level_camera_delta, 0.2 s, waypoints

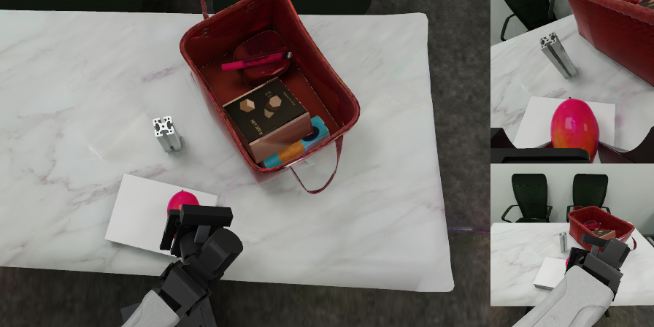R -132 1099 125, -21 61 77, 94 35 -1, 60. Camera 1207, 0 97 23, 100 0 0

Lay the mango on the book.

R491528498500500504459
